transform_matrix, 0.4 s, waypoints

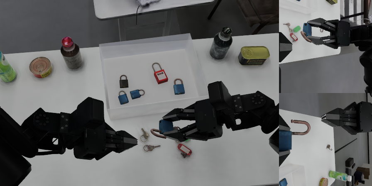R 393 -49 224, 9 88 -47, 99 -11 0, 35. L 348 56 264, -3 -83 -56, -100 3 0, 0. Camera 142 55 870, 48 -5 -88, -11 -99 0
right matrix: 0.053 0.994 0.092 0.393 0.467 -0.106 0.878 -0.049 0.883 -0.004 -0.470 0.224; gripper: 0.035
left matrix: -0.021 -0.999 -0.026 0.348 -0.559 0.033 -0.829 0.056 0.829 -0.003 -0.559 0.264; gripper: 0.000

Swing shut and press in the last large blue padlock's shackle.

right matrix: 0.005 1.000 0.022 0.385 0.437 -0.022 0.899 -0.028 0.900 0.005 -0.437 0.235; gripper: 0.023
left matrix: -0.022 -0.999 -0.024 0.348 -0.559 0.033 -0.829 0.056 0.829 -0.005 -0.559 0.264
